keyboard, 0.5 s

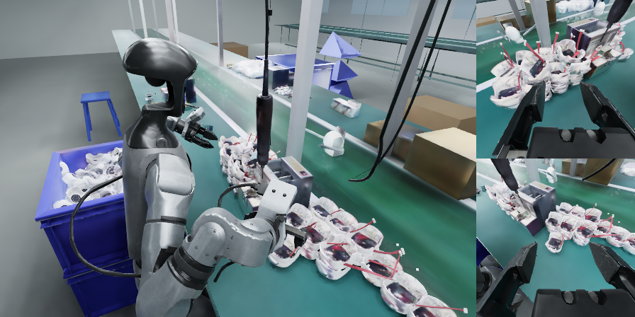R 88 386 412, 42 51 75, 86 4 -50, 80. L -87 419 849, 89 43 -13, -17 5 -98, 52. Camera 583, 0 50 87, 100 0 0

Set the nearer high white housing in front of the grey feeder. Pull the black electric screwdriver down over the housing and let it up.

R> a1 r11 w27 i3 q6 l1 L> d21 r4 s10 i3 e6 j4 x11
